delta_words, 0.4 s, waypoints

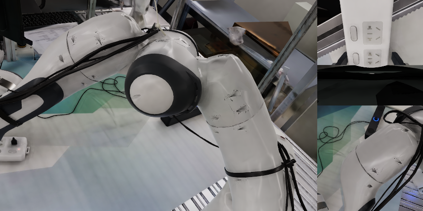R -318 752 464, 1 100 1, -18 0 98, 81. Camera 771, 19 68 71, 96 -27 0

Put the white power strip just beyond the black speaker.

R left 3 away 1 tipaway 0 close 4
